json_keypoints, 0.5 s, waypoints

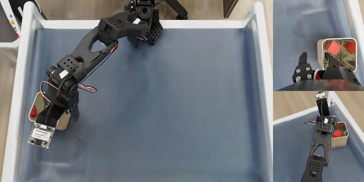R 255 -173 74, 28 -20 -94, -22 -97 14, 36. Camera 356 18 712, -26 -3 -96, -8 100 -1
{"arm": {"points": [221.2, -148.4, 186.3, 261.3, -145.6, 69.8, 249.0, -199.9, 77.8]}}

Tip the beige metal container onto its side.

{"arm": {"points": [223.2, -148.3, 174.3, 259.3, -162.9, 60.4, 254.9, -182.2, 63.2]}}
